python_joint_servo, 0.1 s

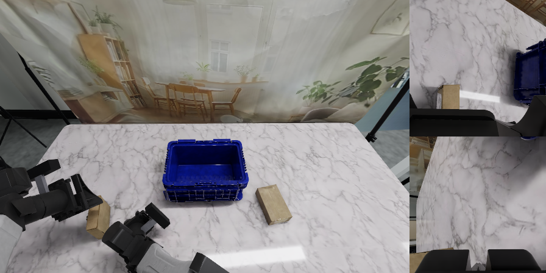R joints 62 131 84 8 31 90, 319 276 14, 76 35 -55, -30 -56 -77, 0. L joints 33 86 73 -46 31 4, 321 333 162, 64 -19 -74, 20 -89 40, 52. Camera 102 -10 715, 68 1 -74, 2 -100 0
right.servo_j([1.082, 2.289, 1.458, 0.140, 0.539, 1.578])
right.gripper.move(0.000)
left.servo_j([0.584, 1.506, 1.272, -0.808, 0.538, 0.072])
left.gripper.move(0.052)

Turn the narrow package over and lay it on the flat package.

right.servo_j([1.110, 2.129, 1.298, 0.187, 0.567, 1.589])
left.servo_j([0.539, 1.450, 1.191, -0.729, 0.362, 0.110])
left.gripper.move(0.057)
